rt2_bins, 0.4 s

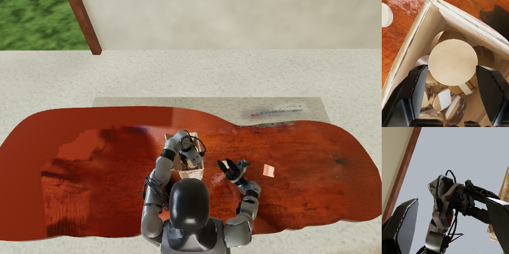R 327 -130 177, 54 64 55, 28 48 -83, 64. L 339 15 150, -16 -21 -97, -61 79 -7, 49. Camera -127 -7 1117, 57 2 -82, 2 -100 -2

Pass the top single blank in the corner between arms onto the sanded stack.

0 128 128 128 128 128 128 60 129 128 128 128 128 129 118
